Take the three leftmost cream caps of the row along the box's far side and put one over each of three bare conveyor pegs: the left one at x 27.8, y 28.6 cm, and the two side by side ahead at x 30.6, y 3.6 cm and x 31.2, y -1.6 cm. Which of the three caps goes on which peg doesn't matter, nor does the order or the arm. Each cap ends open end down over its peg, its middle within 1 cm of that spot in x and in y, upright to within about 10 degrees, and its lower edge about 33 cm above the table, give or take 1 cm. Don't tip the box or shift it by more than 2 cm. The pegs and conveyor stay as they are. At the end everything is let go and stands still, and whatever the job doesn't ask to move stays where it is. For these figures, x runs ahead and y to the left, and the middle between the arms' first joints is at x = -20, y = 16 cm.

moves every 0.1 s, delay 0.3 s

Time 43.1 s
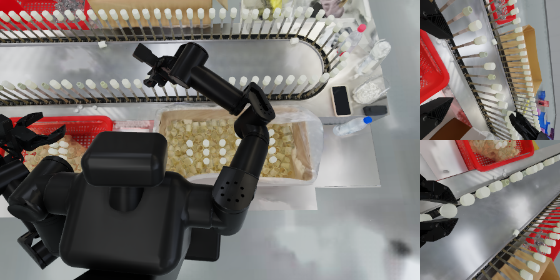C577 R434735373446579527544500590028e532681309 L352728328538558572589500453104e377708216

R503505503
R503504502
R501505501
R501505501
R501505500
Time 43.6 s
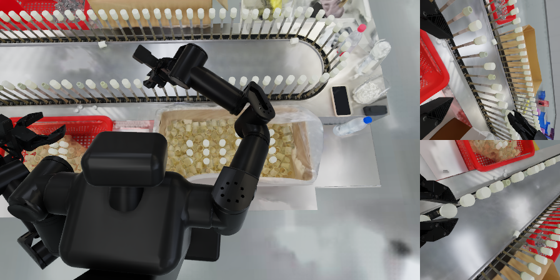C577 R433737372445579527544500590028e532680309 L352728328538558572589500453104e377708216

R500505500
R501505500
R501505500
R501505500
R501504500
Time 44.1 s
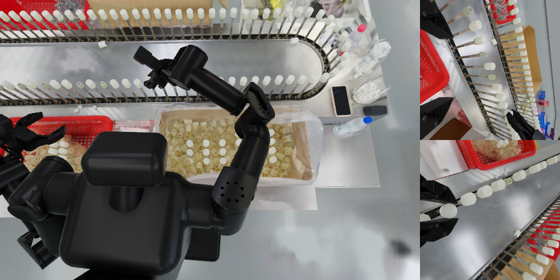C577 R434739373445579527544500590028e532681308 L352728328538558572589500453104e377708216

R501503500
hold
hold
hold
hold
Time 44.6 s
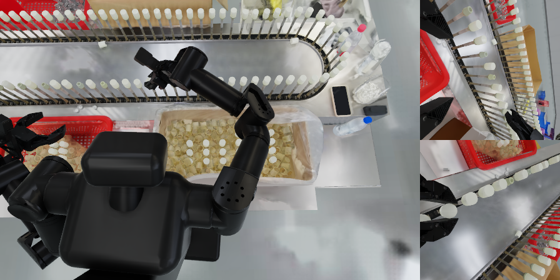C577 R434740373445579527544500590028e532681308 L352728328538558572589500453104e377708216

R501500500500500500514
R500499500500500500513
R500493500500500500512
R500487500500500500506
R499481502
R499480503
R498480502
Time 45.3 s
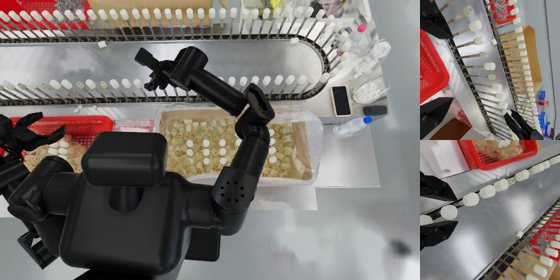C577 R434741372446580526544501590038e532681308 L352728328538558572589500453104e377708216

R498481502
R498483499501500500529
R498485497501500500529
R497486492501500501540e505493502
R498487490501500501540e507493501
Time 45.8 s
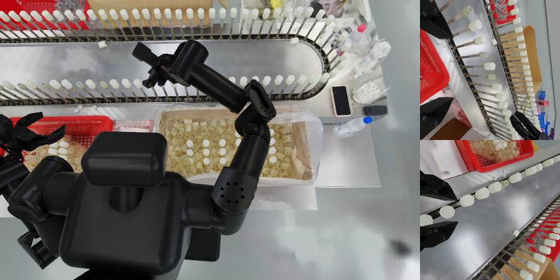C577 R434733372446580526545501590044e533678310 L352728328538558572589500453104e377708216

R502489491501500499532
R501492492501500499519
R499493497501500501507
R499497499
hold
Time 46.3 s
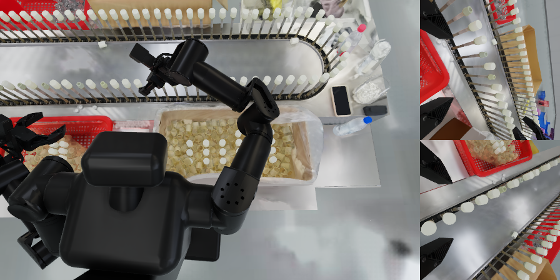C577 R434728368446580527545500589099e534677310 L352728328538558572589500453104e377708216

R500498500
R500498500
hold
hold
hold
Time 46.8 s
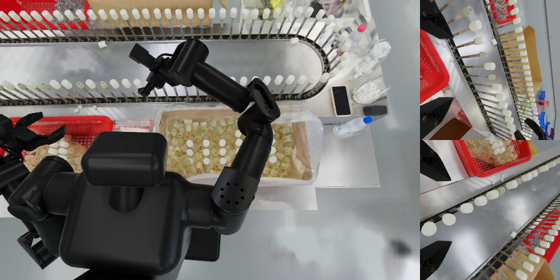C577 R434727367446579527545500589103e535677310 L352728328538558572589500453104e377708216

hold
hold
hold
hold
hold
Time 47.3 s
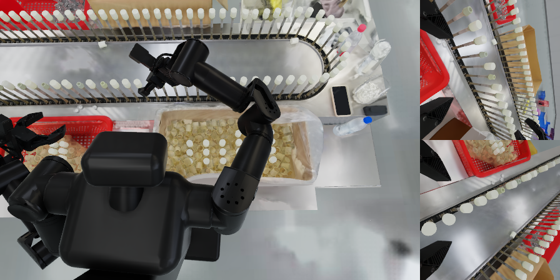C577 R434726367445579527545500589103e535677310 L352728328538558572589500453104e377708216

hold
hold
hold
hold
hold
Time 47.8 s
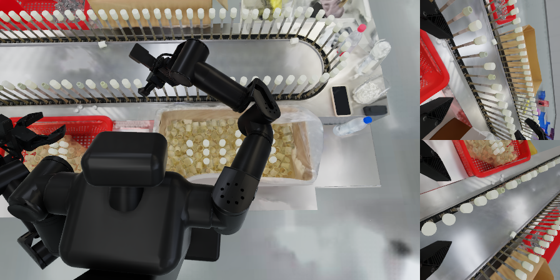C577 R434726367445579527545500589103e535677310 L352728328538558572589500453104e377708216

done
